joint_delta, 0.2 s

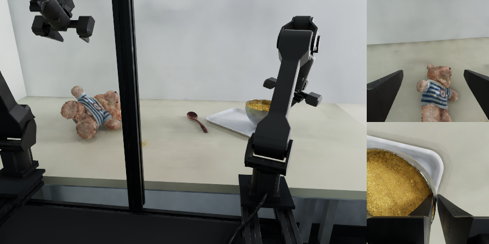R joints -17 134 116 -71 -12 10, 445 -396 78, 7 20 -98, -45 -87 -21, 4. L joints 2 71 75 -44 1 1, 358 305 314, 77 2 -64, 1 -100 -1, 86. Camera -567 -215 418, 92 16 -37, 17 -99 0

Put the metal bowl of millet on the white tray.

R501504479522501498496
